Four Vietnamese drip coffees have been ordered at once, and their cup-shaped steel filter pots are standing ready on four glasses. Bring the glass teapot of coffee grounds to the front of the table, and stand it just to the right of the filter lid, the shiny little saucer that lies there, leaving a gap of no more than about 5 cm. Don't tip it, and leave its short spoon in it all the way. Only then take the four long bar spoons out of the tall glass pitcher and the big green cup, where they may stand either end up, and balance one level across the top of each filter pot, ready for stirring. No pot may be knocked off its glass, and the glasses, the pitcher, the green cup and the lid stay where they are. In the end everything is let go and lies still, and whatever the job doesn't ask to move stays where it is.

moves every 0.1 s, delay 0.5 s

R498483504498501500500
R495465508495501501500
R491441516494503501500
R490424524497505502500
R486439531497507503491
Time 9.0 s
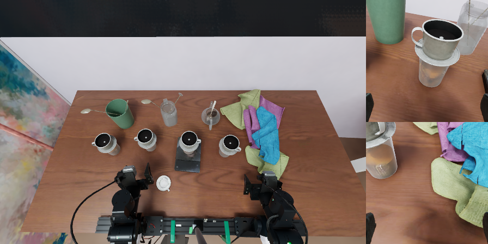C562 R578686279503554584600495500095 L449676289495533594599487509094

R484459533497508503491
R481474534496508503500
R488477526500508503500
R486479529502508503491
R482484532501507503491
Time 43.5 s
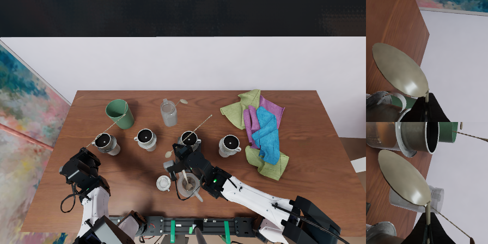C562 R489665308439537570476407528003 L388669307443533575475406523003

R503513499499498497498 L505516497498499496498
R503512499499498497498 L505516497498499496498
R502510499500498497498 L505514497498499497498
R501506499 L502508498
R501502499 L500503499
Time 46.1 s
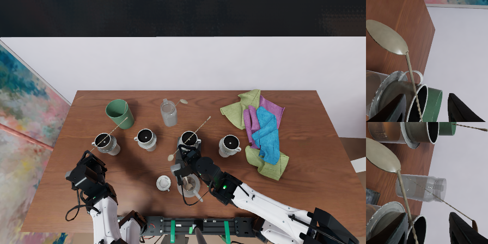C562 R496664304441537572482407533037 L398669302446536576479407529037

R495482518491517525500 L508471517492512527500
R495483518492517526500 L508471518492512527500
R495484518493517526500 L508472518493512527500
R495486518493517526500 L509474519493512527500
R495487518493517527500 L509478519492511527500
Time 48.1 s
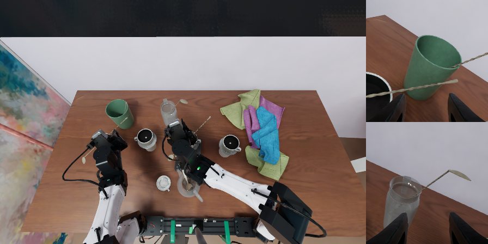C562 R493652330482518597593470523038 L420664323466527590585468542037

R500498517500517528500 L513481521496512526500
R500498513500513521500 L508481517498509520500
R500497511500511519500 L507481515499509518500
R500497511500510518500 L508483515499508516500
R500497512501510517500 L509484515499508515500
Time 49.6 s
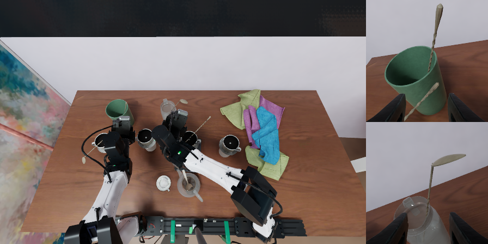C562 R490655342509522597592535483038 L430662335478528593594532512037

R501498503 L503488506502503501500
R501500502 L503494503
L502498502
hold
hold
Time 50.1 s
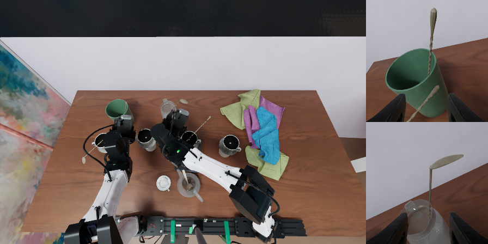C562 R490655343511522597589540480038 L430660336479527594592537510037

hold
hold
R500504511503504499500 L497506513
R500509521505509498500 L495511527500500501500
R501510519504509497500 L495511524
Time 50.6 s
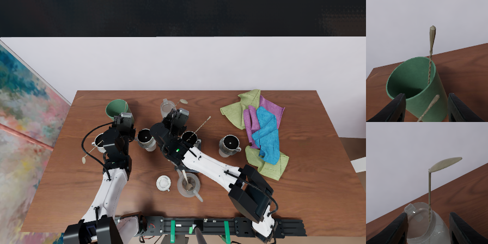C562 R490654344513521597589541479038 L431658337481526595592537509037

R505510520503509496500 L495510522
R505502520504508498500 L496504522
R505499522505507498500 L496503523502501501500
R505502518504506497500 L496505518
R504503514502503497500 L497503514
R503502511500501497500 L497501512
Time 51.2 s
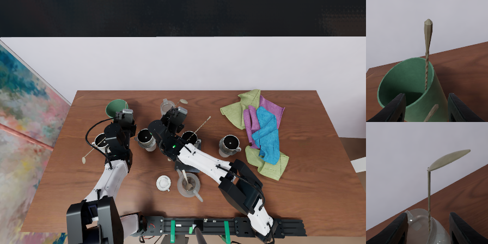C562 R490658349520518596587542474038 L430663344481528594592537508037

R502498510 L497500510
R502498510 L496500509
R501501509 L497500509
R499504509499498498500 L497500509
R498504509499498498500 L496500508
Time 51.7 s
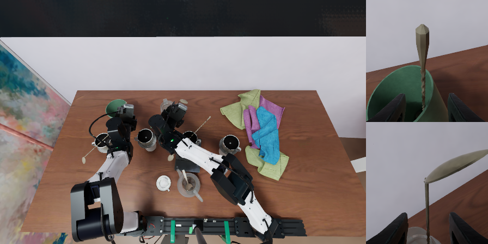C562 R492660357528513595585542469038 L429665352482527595592538507037

R497502507499497498500 L497500505
R496501504499497498500 L498499503
R496501502499497498500 L498498501
R495501501499497498500 L498498501
R495502501499497498500 L498499501
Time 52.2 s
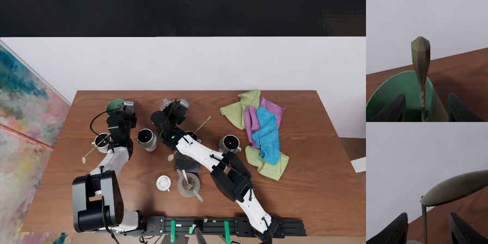C562 R494659361531513594584543467038 L428666356482527595592538507037

R495502501499497499500 L498499501
R496501501499497499500 L498500500
R497500501
R498500500
hold
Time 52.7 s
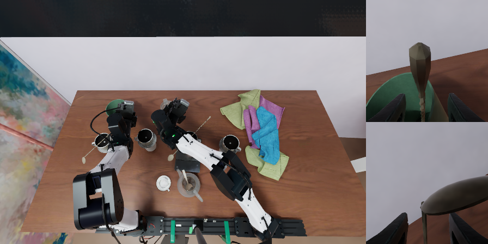C562 R494659362531512594584542467038 L428666357482527595592538507037

hold
hold
R500500500501500500462 L500501500499500500463
R500500500501500500462 L500501500499500500463
R501501499500500500487 L499501500499500500486
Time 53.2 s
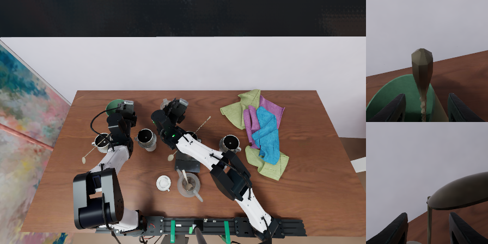C562 R493660362528513595586541469038 L428665358482526595592538507037

R501503499 L500501499
R501503499
R501503499
R501493498500500498498 L499491501499500498498
R501483497500500497498 L498481502498500496498
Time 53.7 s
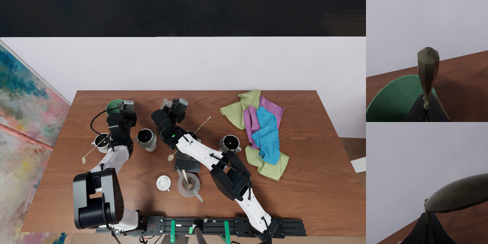C562 R493659363528512595586541469003 L428665358482526595592539507003

R501470495500500496498 L499468502498500494498
R502457493501500496498 L500457500500500493498
R504441491502500497498 L500443500503499493498
R505428489503501500498 L500431501505499494498
R507416488505501503498 L499421501507499495498
